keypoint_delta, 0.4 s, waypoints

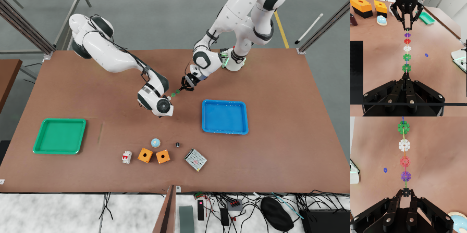R -164 929 383, -26 92 29, 59 39 -71, 30. L 34 934 554, -66 74 -15, -60 -38 71, 2. Camera 1043, -1 94 34, 100 1 0

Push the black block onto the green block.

R505501503517512479482488521 L501500500502501497496498504
